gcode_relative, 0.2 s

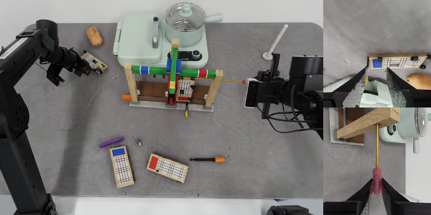R 379 -264 179, 69 22 -69, 71 -5 70, 14. L 529 291 63, 38 -32 -87, 64 77 -1, 29. Camera -2 -1 702, 49 1 -87, 1 -100 0

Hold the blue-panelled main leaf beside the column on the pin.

T1 G91 G1 X0.0 Y0.0 Z0.0 A0.0 B0.0 C0.0 S0.0
T2 G91 G1 X0.9 Y0.9 Z-1.4 A0.0 B0.0 C0.0 S29.9
